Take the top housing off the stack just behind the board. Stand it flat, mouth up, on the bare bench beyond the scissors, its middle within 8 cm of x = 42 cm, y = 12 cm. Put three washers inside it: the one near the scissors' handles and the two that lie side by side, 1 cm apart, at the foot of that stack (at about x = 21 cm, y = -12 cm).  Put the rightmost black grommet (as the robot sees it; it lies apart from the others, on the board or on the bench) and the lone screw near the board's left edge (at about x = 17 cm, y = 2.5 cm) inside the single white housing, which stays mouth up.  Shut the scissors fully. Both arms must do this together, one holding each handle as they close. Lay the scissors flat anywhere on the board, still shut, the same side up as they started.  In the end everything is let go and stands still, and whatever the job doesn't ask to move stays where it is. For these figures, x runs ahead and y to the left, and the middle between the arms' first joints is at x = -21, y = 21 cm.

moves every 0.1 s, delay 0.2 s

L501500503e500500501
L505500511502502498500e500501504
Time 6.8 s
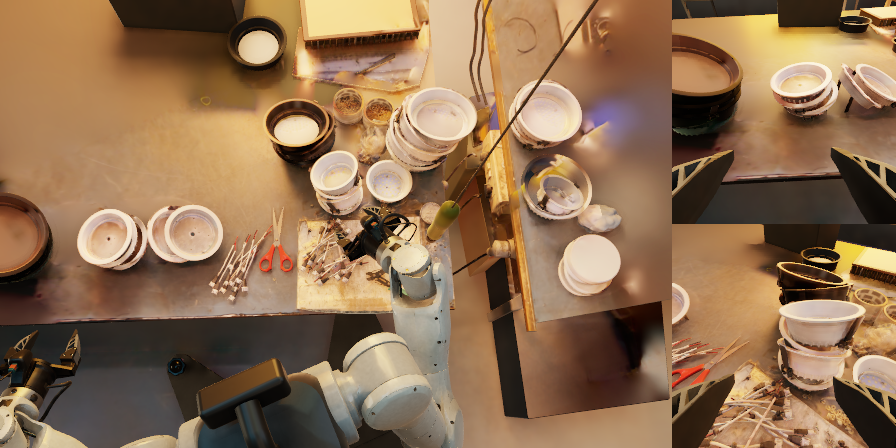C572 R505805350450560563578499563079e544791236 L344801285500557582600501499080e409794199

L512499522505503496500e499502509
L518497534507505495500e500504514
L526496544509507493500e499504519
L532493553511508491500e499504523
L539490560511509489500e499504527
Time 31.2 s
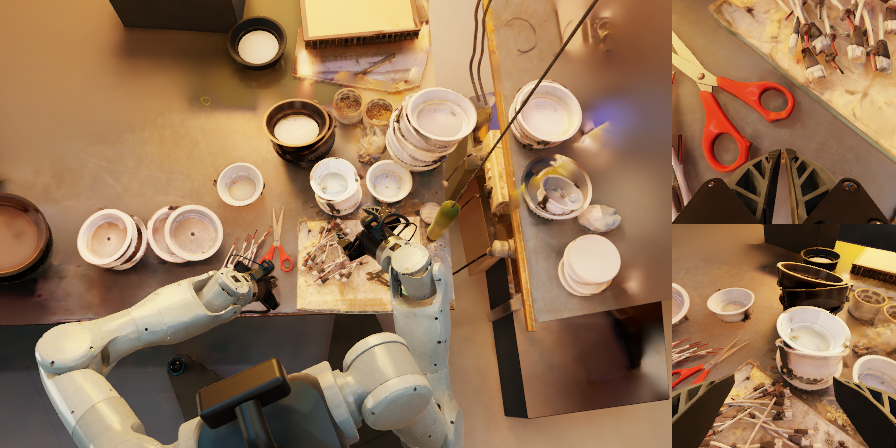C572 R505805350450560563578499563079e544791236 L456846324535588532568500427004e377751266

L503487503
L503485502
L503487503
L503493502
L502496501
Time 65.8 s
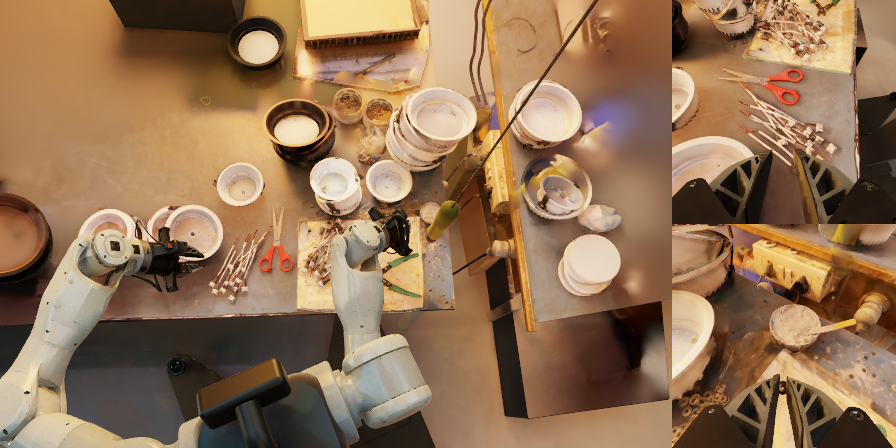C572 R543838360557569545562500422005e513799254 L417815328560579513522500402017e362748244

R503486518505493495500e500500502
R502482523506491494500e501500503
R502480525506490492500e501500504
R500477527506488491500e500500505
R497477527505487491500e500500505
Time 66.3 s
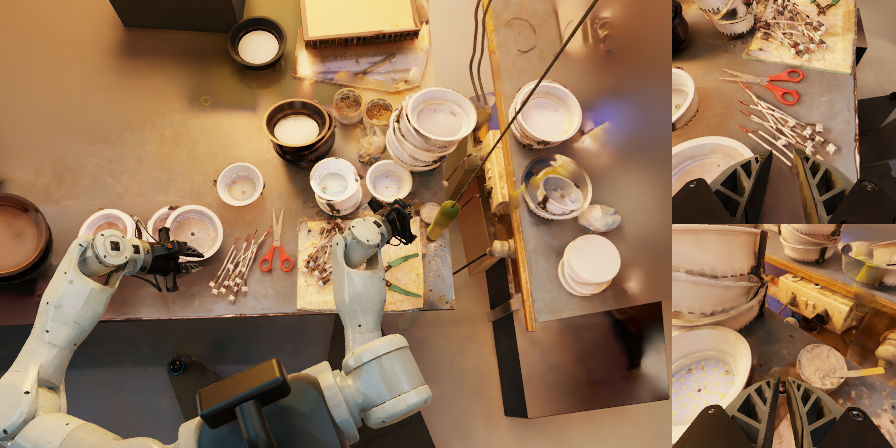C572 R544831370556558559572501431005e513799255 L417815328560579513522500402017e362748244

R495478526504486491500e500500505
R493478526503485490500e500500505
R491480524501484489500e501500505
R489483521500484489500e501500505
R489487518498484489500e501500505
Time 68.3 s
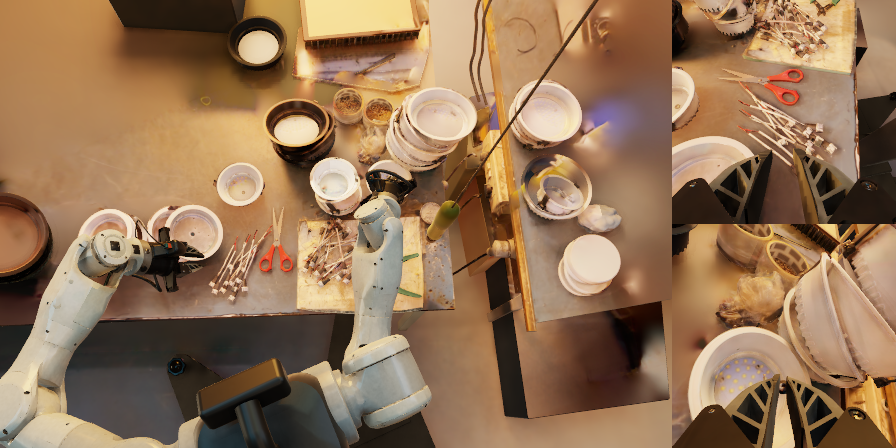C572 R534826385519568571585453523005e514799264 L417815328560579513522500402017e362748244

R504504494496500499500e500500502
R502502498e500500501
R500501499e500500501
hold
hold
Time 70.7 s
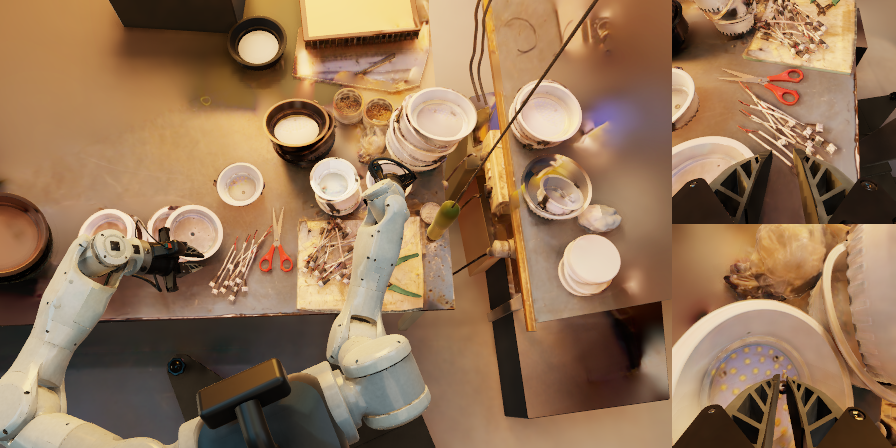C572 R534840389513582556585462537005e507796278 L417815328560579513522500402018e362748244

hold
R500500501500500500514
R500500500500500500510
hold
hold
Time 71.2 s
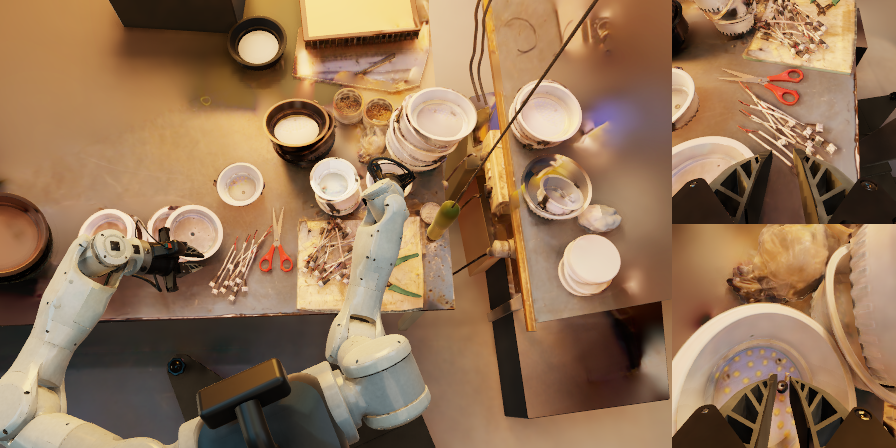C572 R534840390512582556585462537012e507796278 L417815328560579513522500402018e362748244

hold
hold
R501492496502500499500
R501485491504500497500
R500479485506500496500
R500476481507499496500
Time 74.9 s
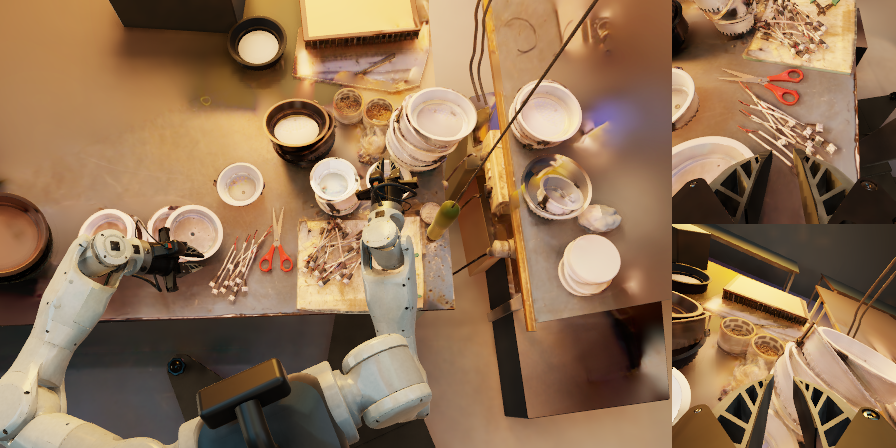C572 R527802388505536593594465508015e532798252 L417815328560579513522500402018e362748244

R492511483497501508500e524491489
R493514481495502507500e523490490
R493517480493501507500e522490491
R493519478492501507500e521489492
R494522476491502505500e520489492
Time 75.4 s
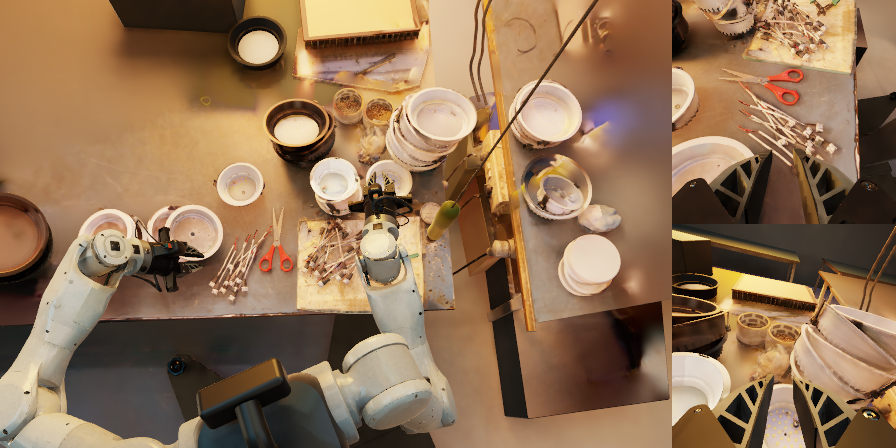C572 R522807379502541591598483506015e543794247 L417815328560579513522500402018e362748244

R493524474490502504500e519489493
R494524473490502504500e518489494
R495523473490501504500e517489494
R496523473489501503500e515490495
R497521474490501502500e513491497
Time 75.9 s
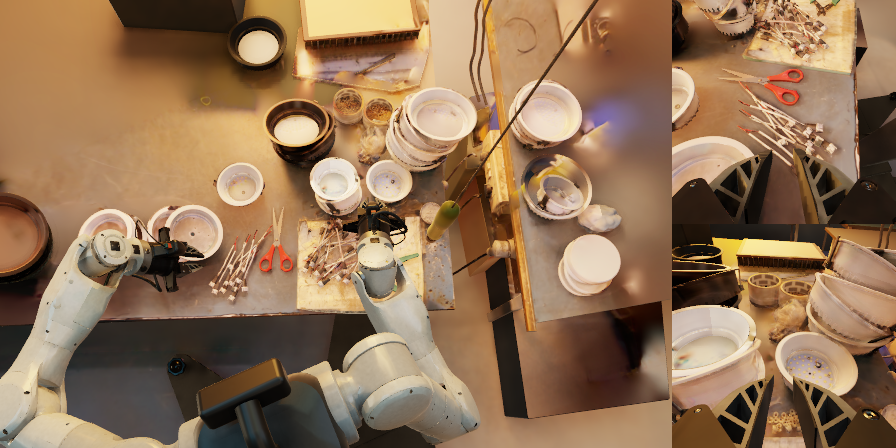C572 R518819366500557582600495504015e552789244 L417815328560579513522500402018e362748244

R496519475491501501500e512491497
R498517477491501501500e510492498
R498513480492500501500e509493499
R499510484494500500500e507494499
R499508488496500500500e505496499
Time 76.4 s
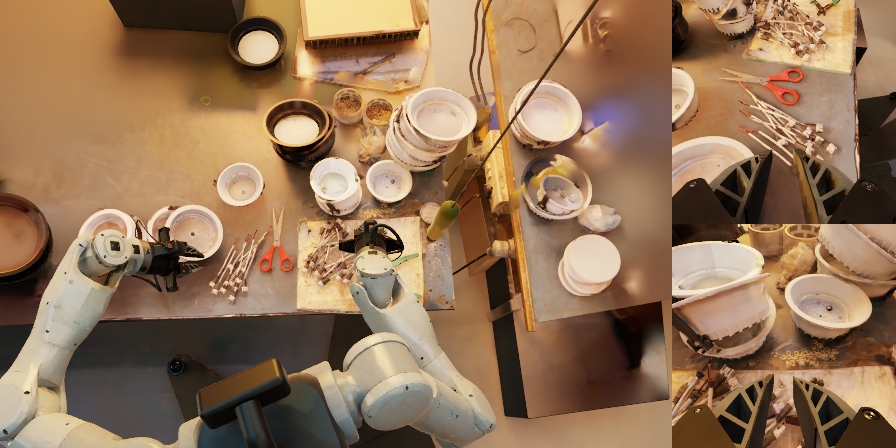C572 R516829353499570571600500502015e558784242 L417815328560579513522500402018e362748244

R500505493e503498500
R501501498e501499500
hold
hold
hold
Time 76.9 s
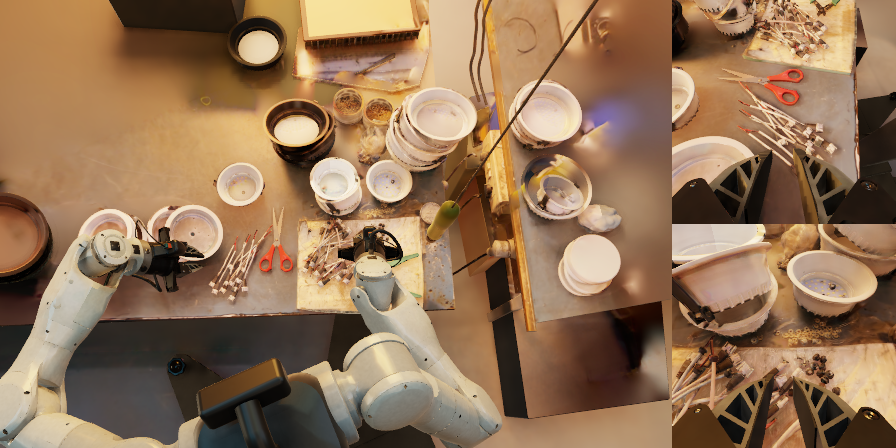C572 R516832349498574567600501502015e558784242 L417815328560579513522500402018e362748244

hold
R494504506497506500495
R486508512495511500495
R476506518496511503500
R478504517497510503500e471519526
R482503514498509502500e480512524
R488502512499506501500
R490502509499505502500
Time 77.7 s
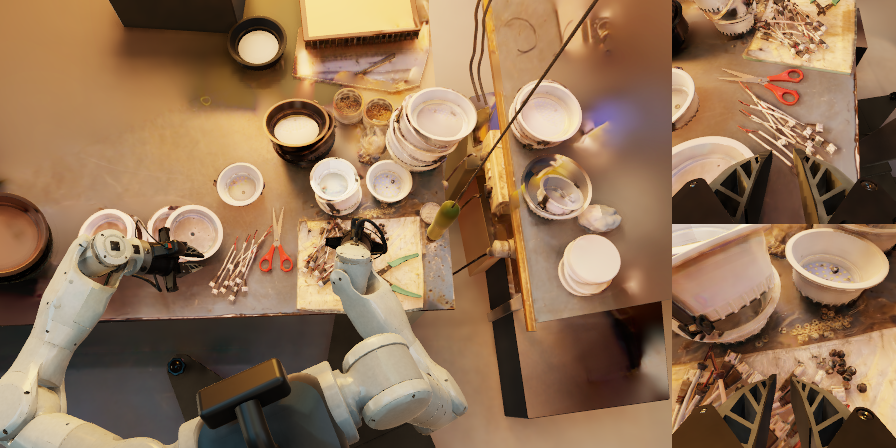C572 R510836353510579560599499484011e545793250 L417815328560579513522500402018e362748244

R491502506499504501500
R492502505499503501500
R493502504499503501500
R494501504499503501500
R494501504499503501500
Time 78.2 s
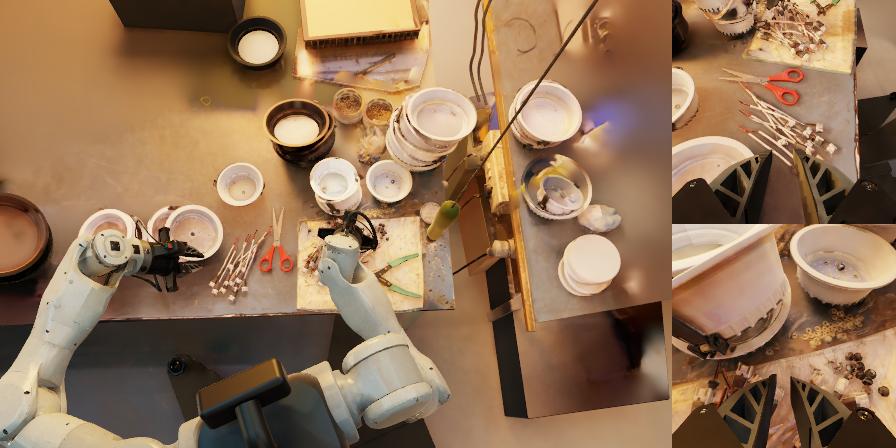C572 R506837356514581557597500477011e538796255 L417815328560579513522500402018e362748244

R495502504e494502508
R494502503499502501500e496501506
R497500502
R498499502
hold
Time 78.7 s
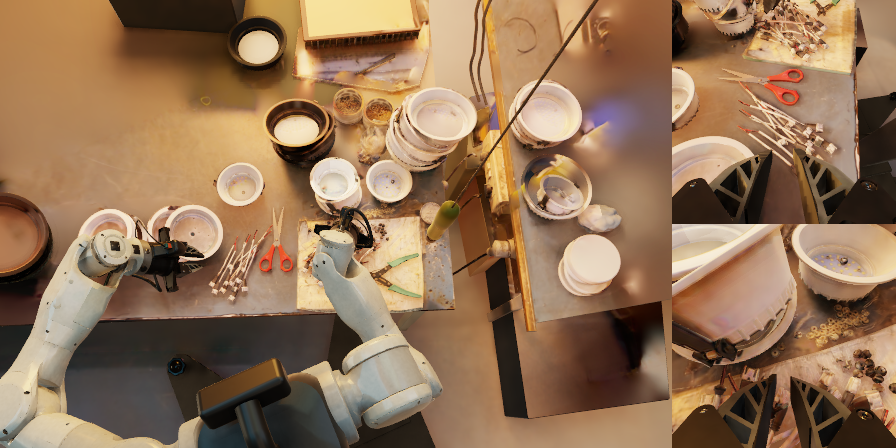C572 R505838358516582555596500473011e535797258 L417815328560579513522500402018e362748244

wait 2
R502506509
R504510518
R505506514
R505504513
R504506514
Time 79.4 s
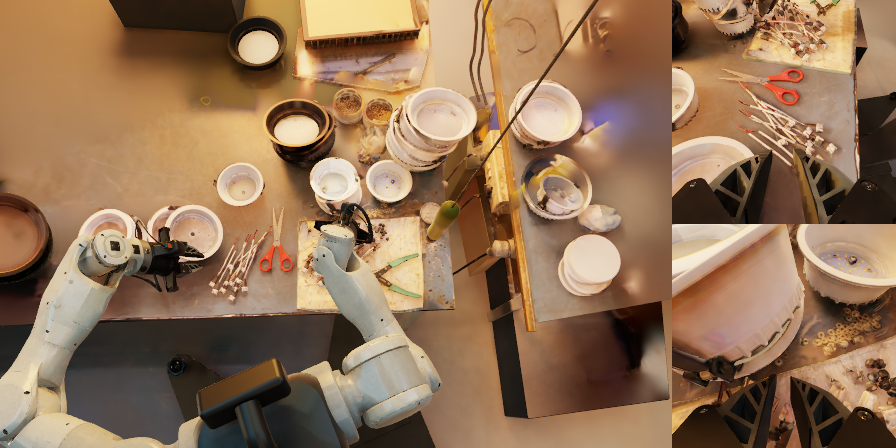C572 R505841361515582555596500473011e535797261 L417815328560579513522500402018e362748244

R505505514
R504502509
R503502507
R503503506
R502502504
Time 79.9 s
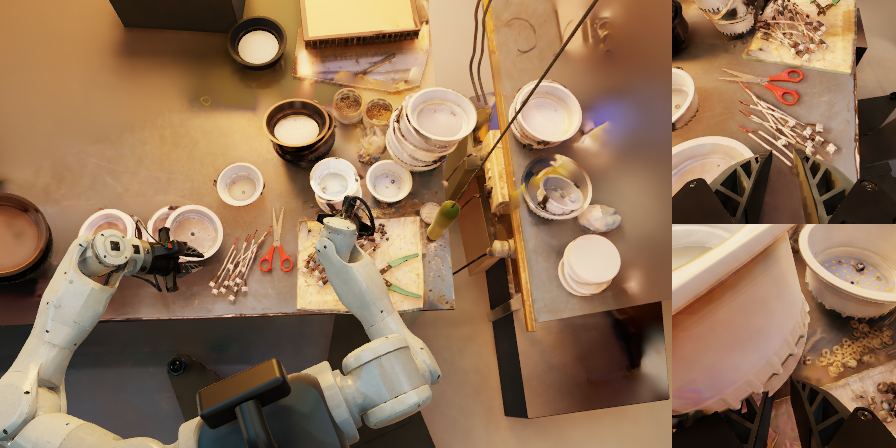C572 R506843366515582555596500473011e535797265 L417815328560579513522500402018e362748244

R502501503
R501502503
R501502503
R501502502
R501502502
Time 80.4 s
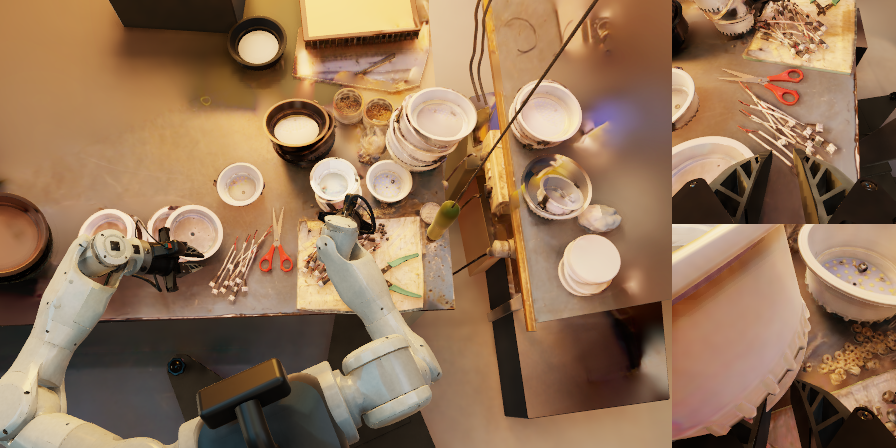C572 R507845368515582555596500472011e535797266 L417815328560579513522500402018e362748244

R501502502
R500502501e505498503
R500502501e505498503
R502503501
R501504500
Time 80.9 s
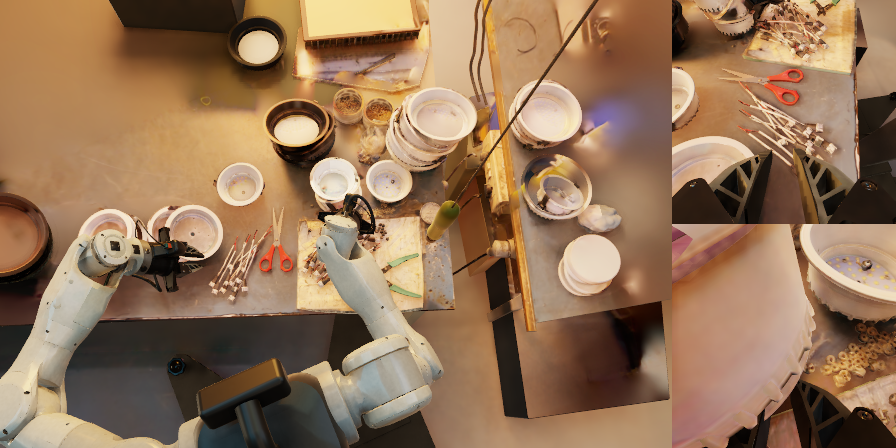C572 R507846369515582555596501472011e536796267 L417815328560579513522500402018e362748244

R501503499
R501502499
R501503499
R501503499
R501503499
R501502498
R501502498
R501502498
R501502498
R501502499
R501502499
R501502498
R501502498
R501502499
R501501499
R501501499500500499495
R501501499500500499495
R500501499500500500495
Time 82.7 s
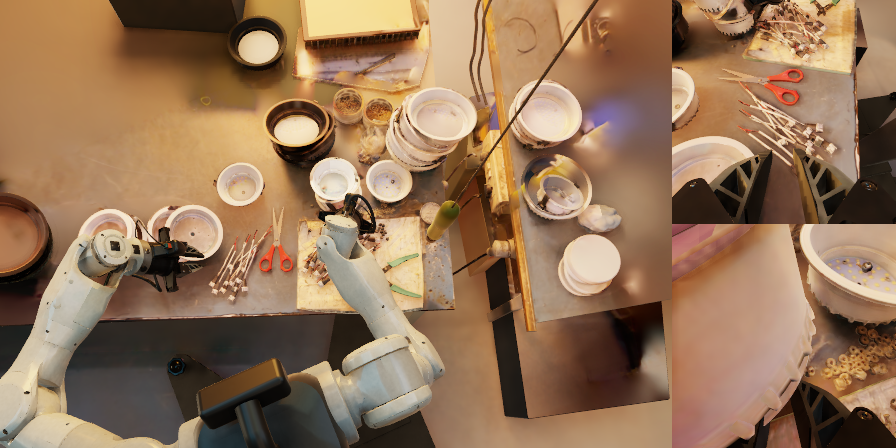C572 R507846369515582556596501472009e536796267 L417815328560579513522500402018e362748244

hold
R501501499
R501501499
R501501499499500500508
R502500499
R503499500
R503498500
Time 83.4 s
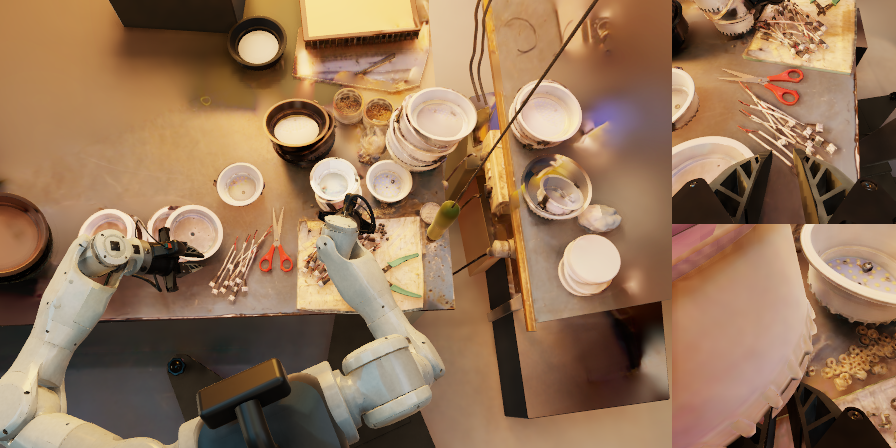C572 R507846369515582556596501473003e537796267 L417815328560579513522500402018e362748244

R503497500
R501495500
R500493500
R498492499
R497491498
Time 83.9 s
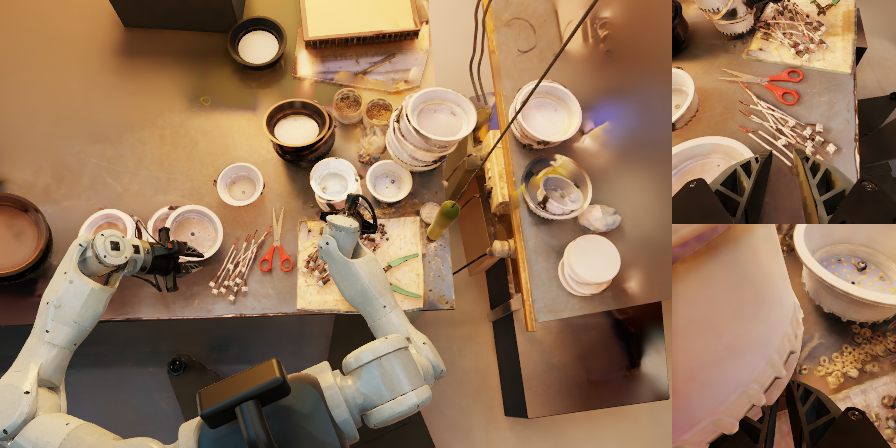C572 R508846368516582555596500472003e537796267 L417815328560579513522500402018e362748244

R496488494
R495486490
R494487489
R495488490
R497492495
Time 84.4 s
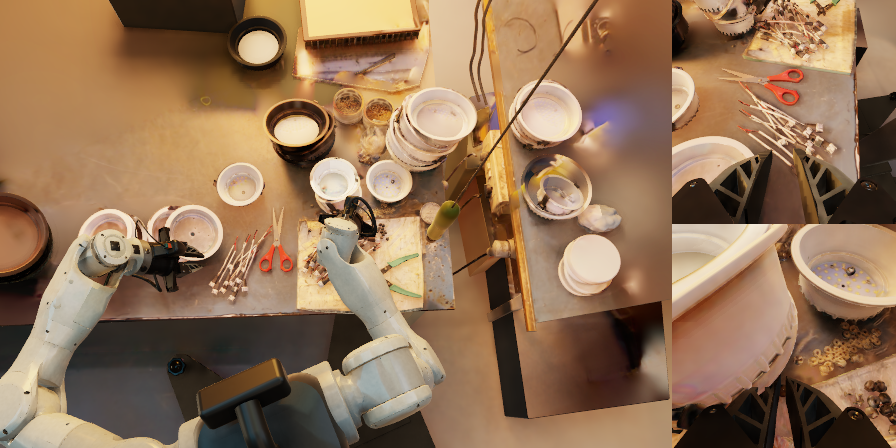C572 R507841365516582555596499472003e537796264 L417815328560579513522500402018e362748244

R498496499
R499497501
R499497502
R499497502
R499497502
R499497501
R499498501
hold
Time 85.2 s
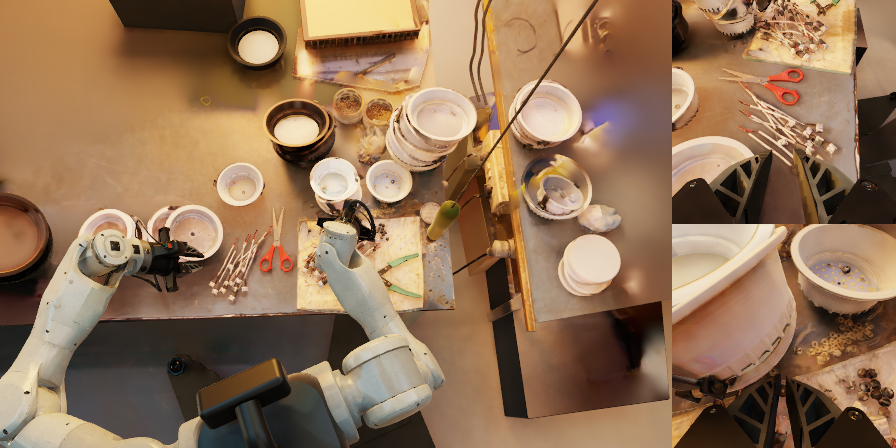C572 R506839362516582555596500472003e537796262 L417815328560579513522500402018e362748244

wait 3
R491496495500493500500
R482492489500485500500
R477491485499482500500
R476491486499481499500
R471490492499483500500e521490517
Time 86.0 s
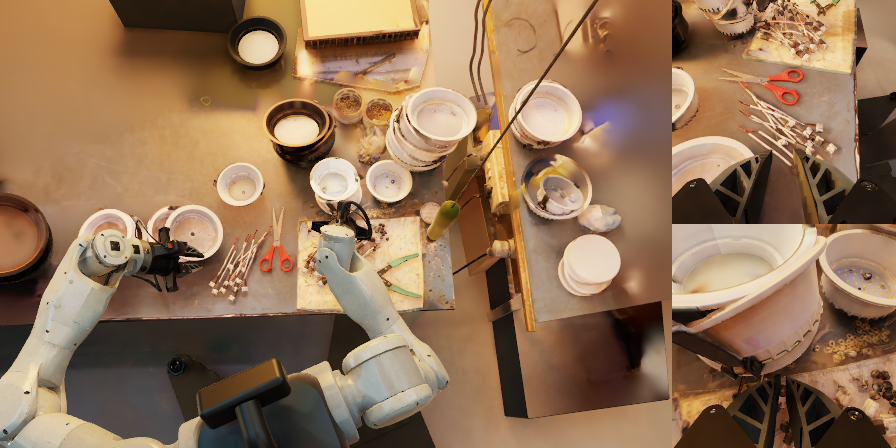C572 R501836360507582557599501486003e539796262 L417815328560579513522500402018e362748244

R468491497498485500500e517490526
R477489504500488499500
R476490510500492501500
R470493512499493502500e494495531
R465492514499494502500e492493537
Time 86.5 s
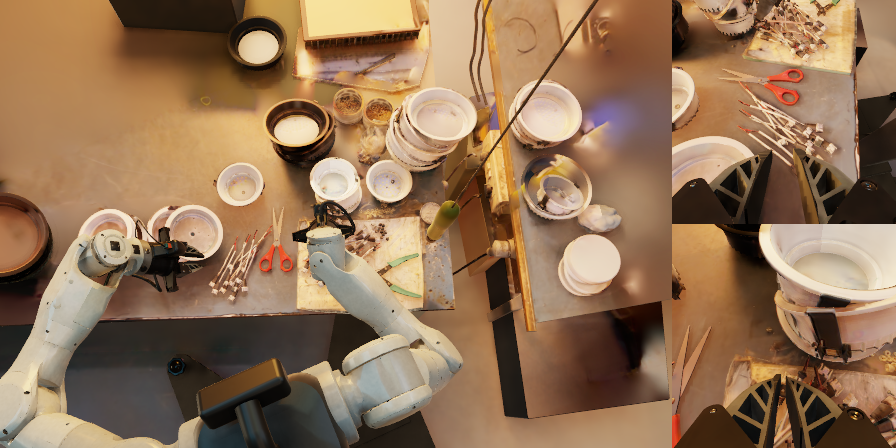C572 R486832357492584554599502513003e545792270 L417815328560579513522500402018e362748244

R481492514501497500500
R479492515500497500500
R472496515498496501500e488492530
R465493517499495502500e487489535
R481492516501497500500
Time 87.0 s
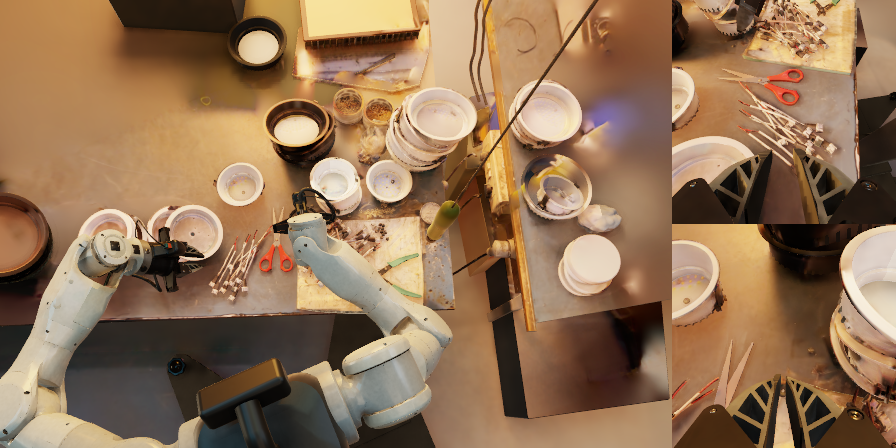C572 R472830362485585550598505522003e540791282 L417815328560579513522500402018e362748244

R479494515501498500500
R471499515499497500500e484489527
R465497518499496500500e481484532
R481493518
R479496517501498500500
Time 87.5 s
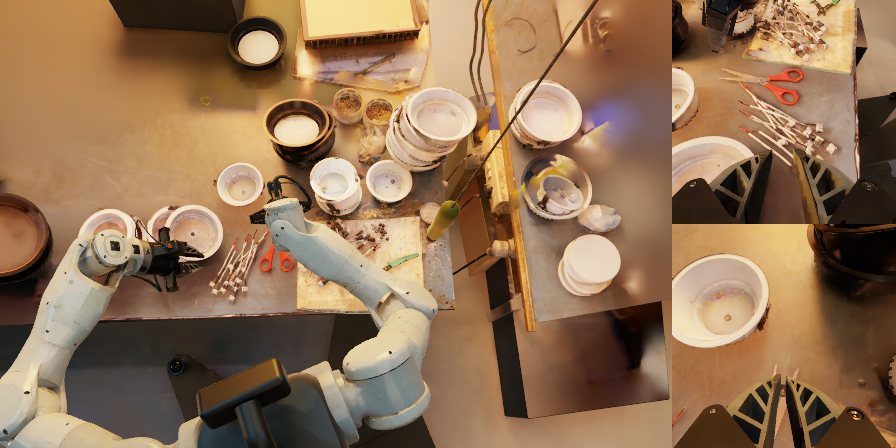C572 R457830369481586547596506528003e532787295 L417815328560579513522500402018e362748244

R473502517500498499500e478487522
R468501520500498498500e473483525
R479496517
R480500516501499500500
R478509516501498499500
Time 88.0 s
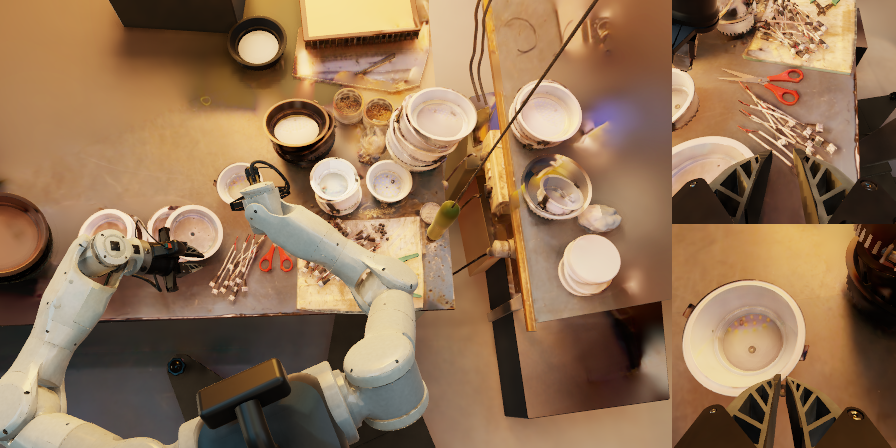C572 R446830377482587546595503531003e522780305 L417815328560579513522500402018e362748244

R481507513e481486513
R487507510e487487511
R493509511
R496511508
R496508504
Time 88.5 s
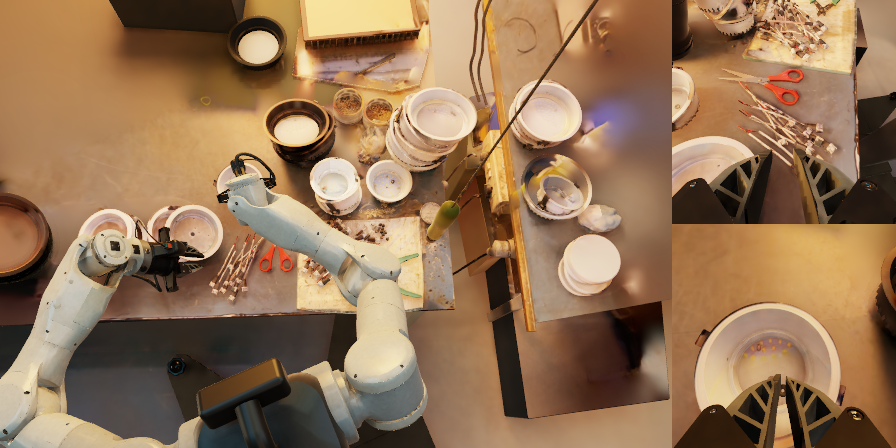C572 R437834384481586547594502533003e514776310 L417815328560579513522500402018e362748244

R497506503
R497506503
R498507503e497494505
R499506502e498494505
R501503505
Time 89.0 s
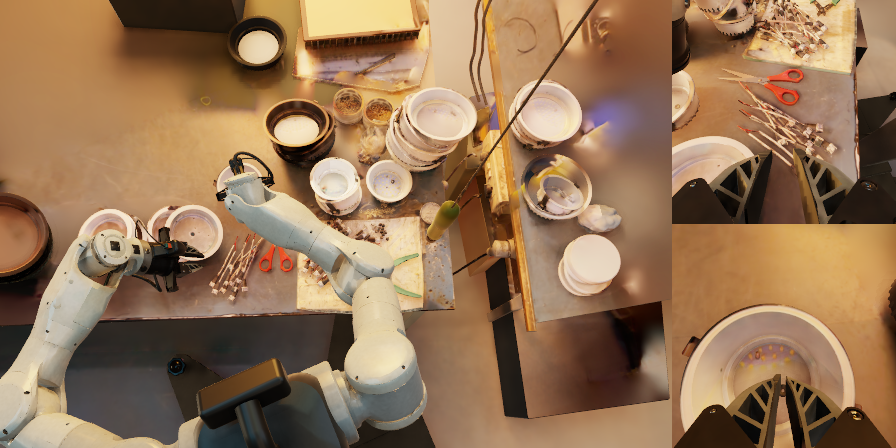C572 R435838386481586547594503533003e510774311 L417815328560579513522500402018e362748244

R501503504
R499504502
R499504501
R500503501
hold
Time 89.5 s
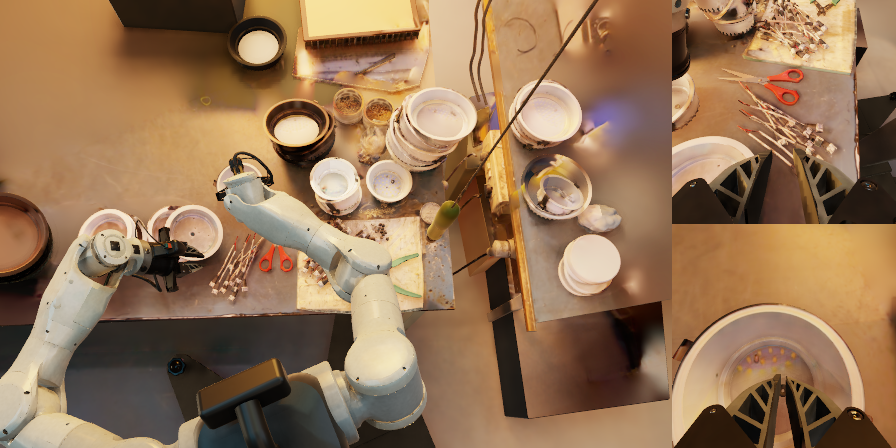C572 R435840387481586547594502533003e509773312 L417815328560579513522500402018e362748244

hold
hold
hold
R500500500500500499514
R500500500500500499507
hold
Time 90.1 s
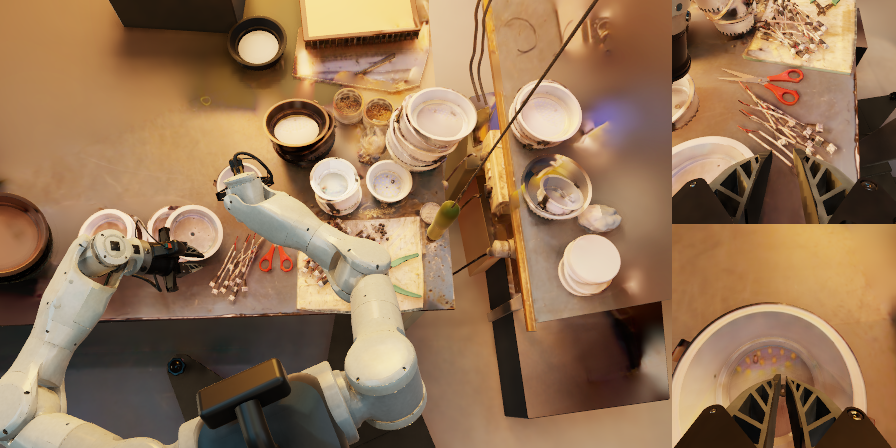C572 R435841387482586547594502533006e509773312 L417815328560579513522500402018e362748244

hold
hold
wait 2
R503489495
R505478490
R516474483500500502500
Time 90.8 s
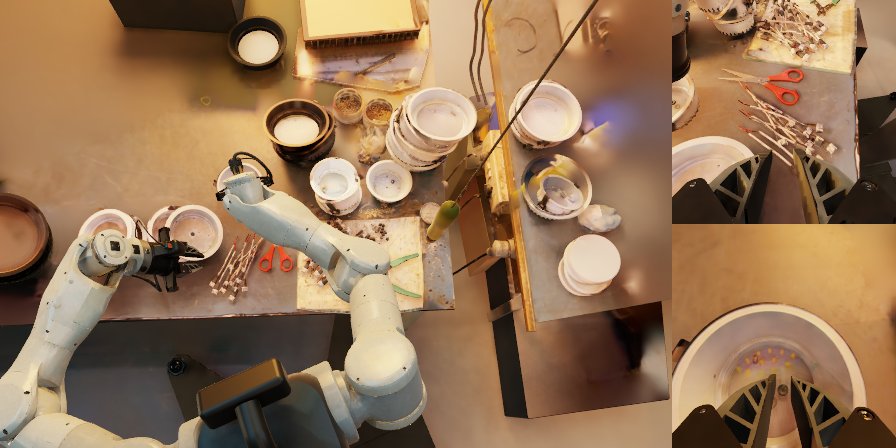C572 R435840387483586547594501533011e510773312 L417815328560579513522500402018e362748244

R528475476499501502500
R535486477499502502500
R534496479500502502500
R534501481500503501500
R534502482500503501500
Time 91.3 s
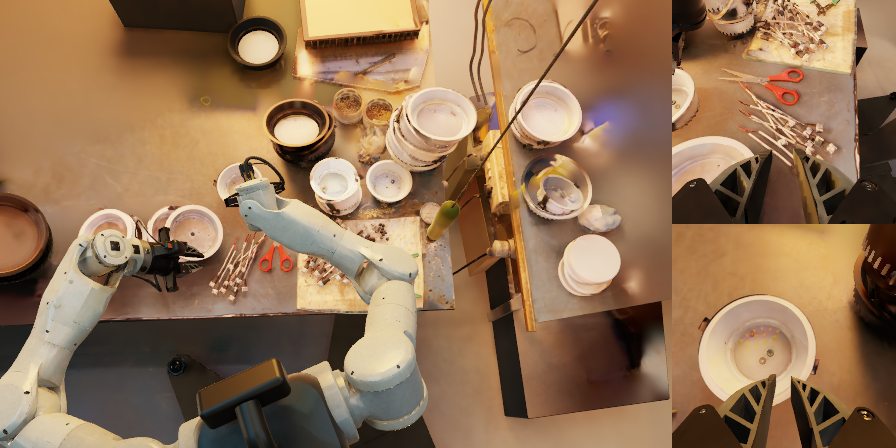C572 R445828377480586547595504532011e525776309 L417815328560579513522500402018e362748244

R535502482500503500500e537497489
R535503482500503500500e535495489
R535503484501504499500
R536506484501505499500
R534506484501504499500
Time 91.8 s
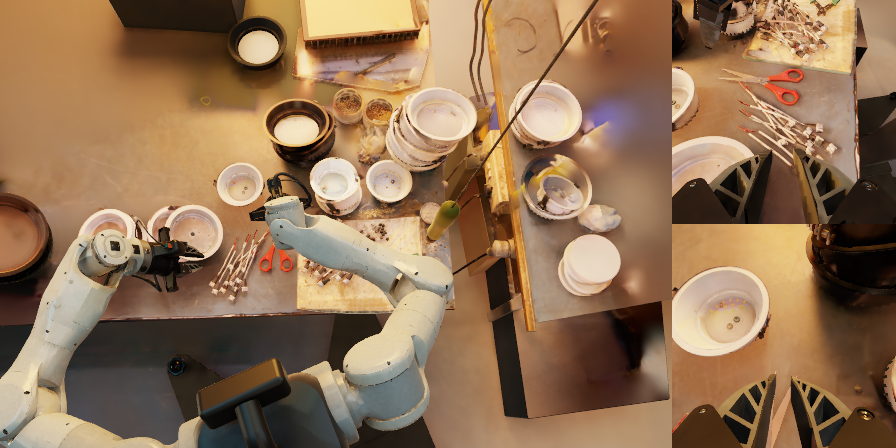C572 R460827368481585549596506527011e542776303 L417815328560579513522500402018e362748244

R535507484501504498500
R536507484501505498500
R535507485501505498500
R536508487501505497500
R537509487500505497500
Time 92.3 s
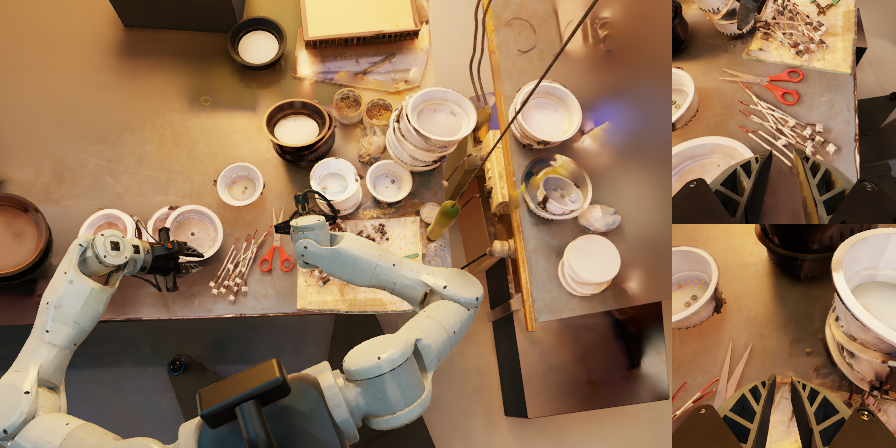C572 R477830361486584553598504519011e556773296 L417815328560579513522500402018e362748244

R535509488500505498500
R533509491499505498500
R530509494497504498500
R525508497497504499500
R521506499498504499500
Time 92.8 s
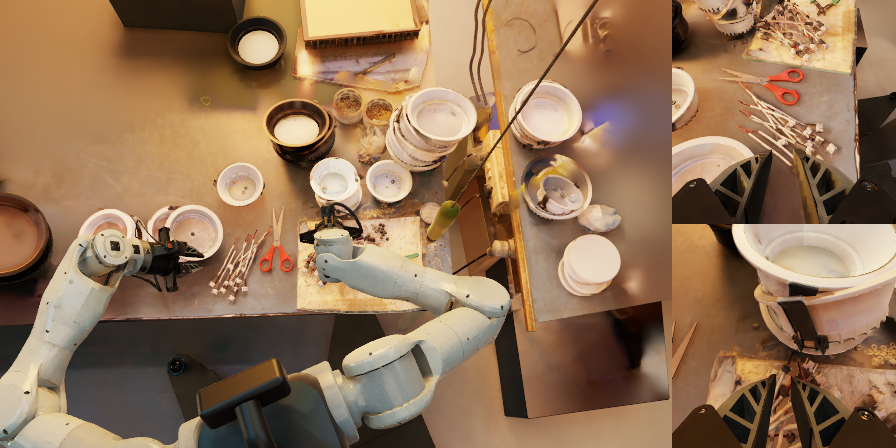C572 R493833356494584553600501510011e566767291 L417815328560579513522500402018e362748244

R517505499499503499500
R513504500499502499500
R511504500498502499500
R508503501
R506502501
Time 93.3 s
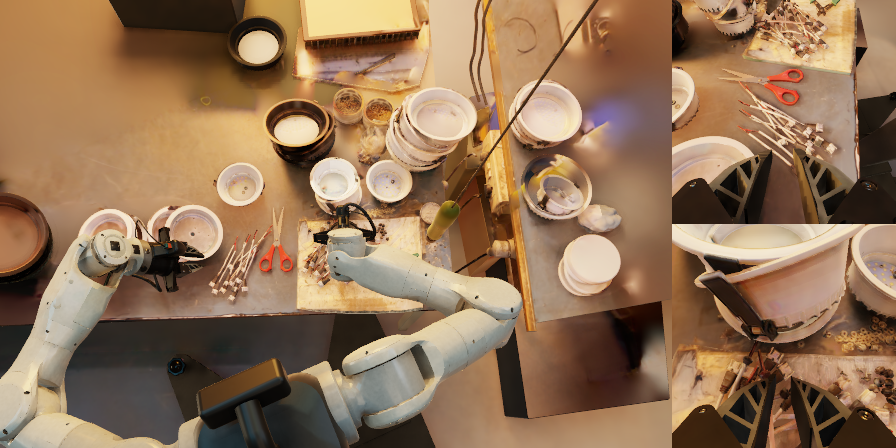C572 R501836355498586551600500505011e570762289 L417815328560579513522500402018e362748244

R506502500499501500500
R507502500
R506501501499502500500
R506502501
R503501501
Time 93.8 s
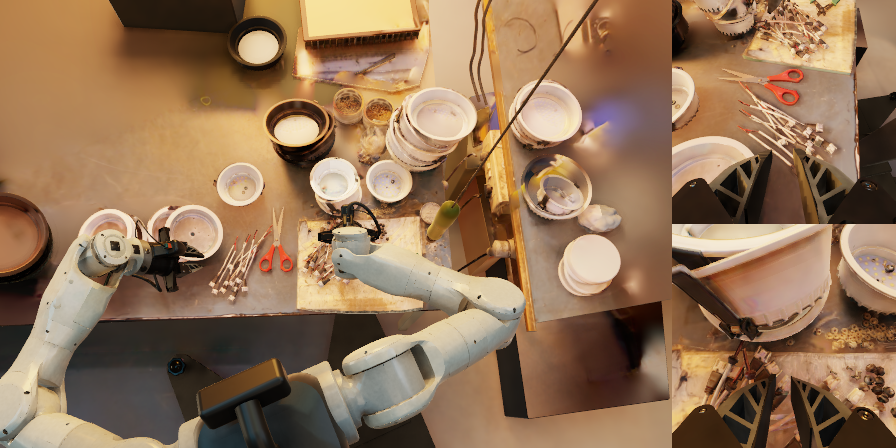C572 R504837355499587549600500503011e571761289 L417815328560579513522500402018e362748244

hold
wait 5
R500503507
R500506514499500500500
R500508518498500500500
R498508518
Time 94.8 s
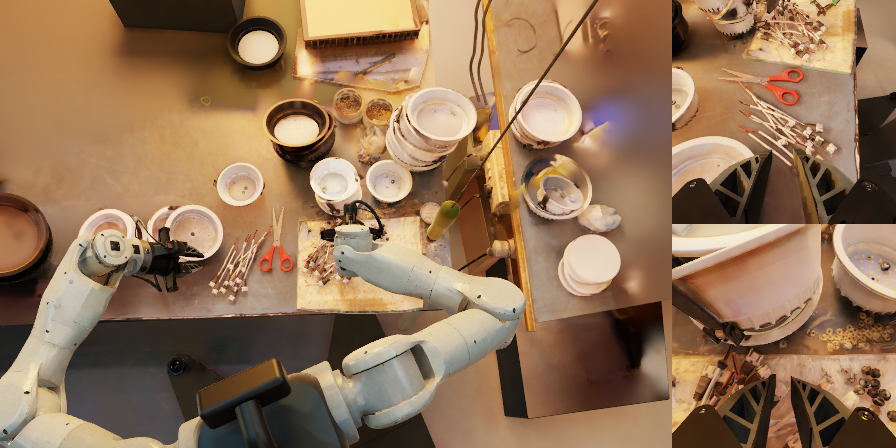C572 R506839357499587549600500502011e571761289 L417815328560579513522500402018e362748244

R497505511
R497504510499500501500
R498505511
R499504509
R498505504
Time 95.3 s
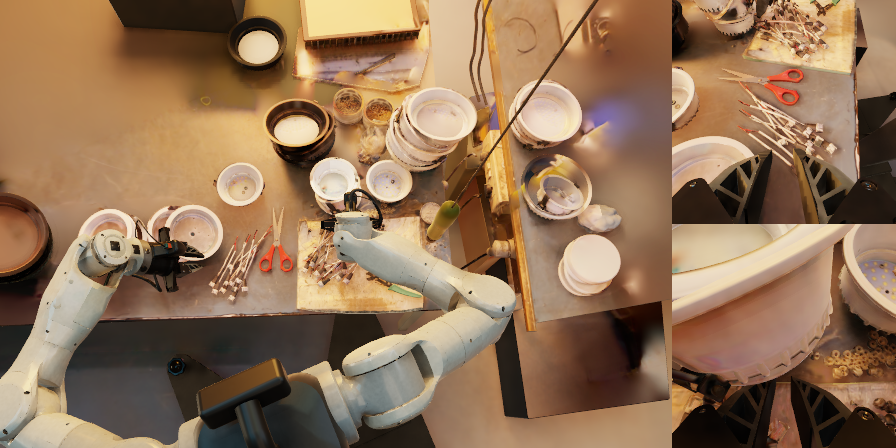C572 R506842364499588547600500502011e568765291 L417815328560579513522500402018e362748244

R498506503
R498505502
R498504502
R499503502
R499503501
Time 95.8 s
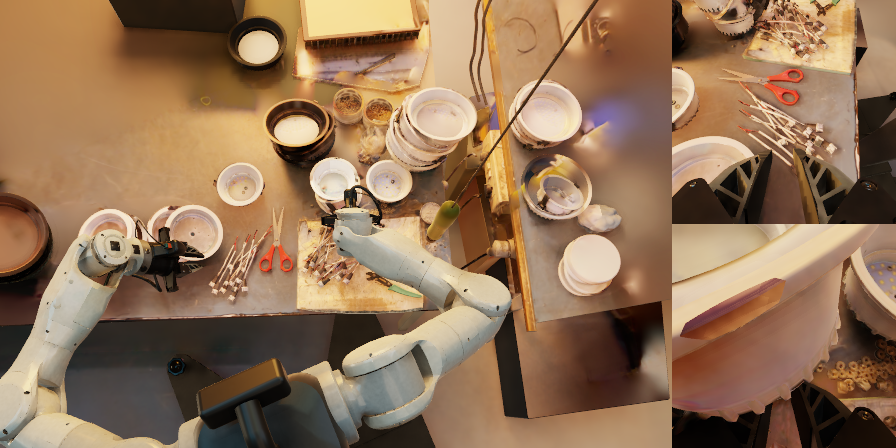C572 R505844367499588547600500502011e566766292 L417815328560579513522500402018e362748244

R499503501
R498503500
R499503500
R499503499
R499504499
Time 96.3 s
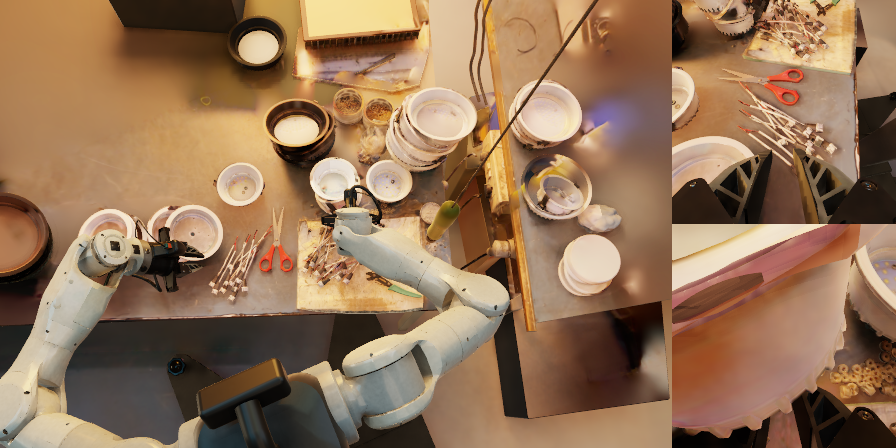C572 R506846367499588547600500502011e565767292 L417815328560579513522500402018e362748244

R499504499
R499503498
R498503498
R498503498
R499503498
R499503497
R499503497
R499503497
R499503497
R499503497
R499503497
R499503497
R499503497
R499503497
R499502498
R499501498
R499502498498500500495
R500502498499500500495
R500501499499500500495
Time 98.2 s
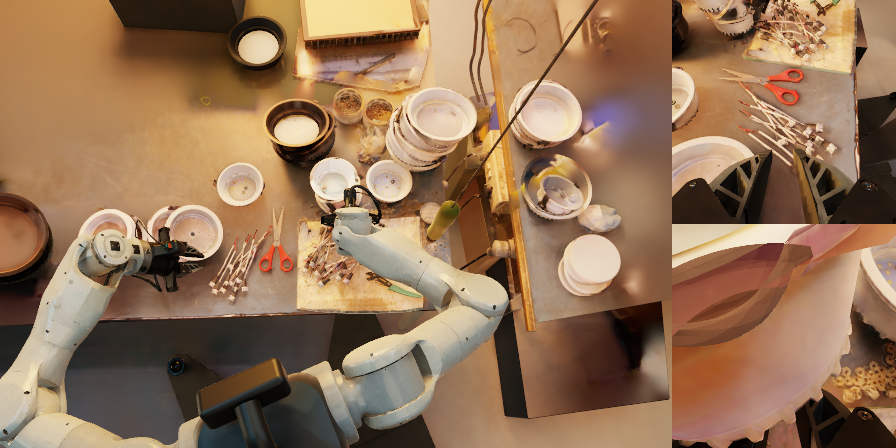C572 R505846368499588547600500502009e565767292 L417815328560579513522500402018e362748244

R500502498
R500502498
R500502498
R500502498500500499508
R500501499
R500500499
R500499499
